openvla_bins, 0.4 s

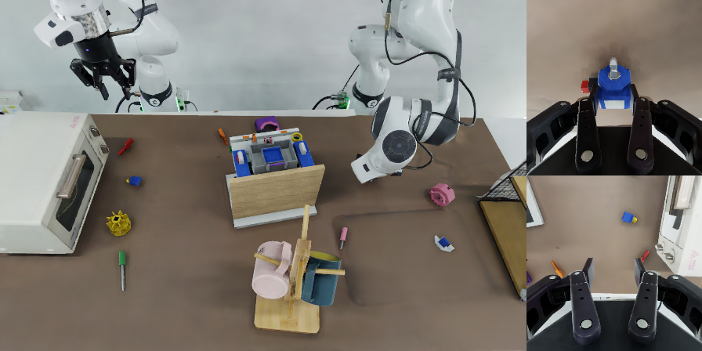R -354 -195 794, -2 58 81, -100 1 -3, 49. L 355 -21 1050, 17 12 98, -93 -31 20, 40. Camera 884, 2 -58 -81

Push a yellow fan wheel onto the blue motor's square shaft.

117 178 136 127 180 201 244 121 100 90 115 137 134 0
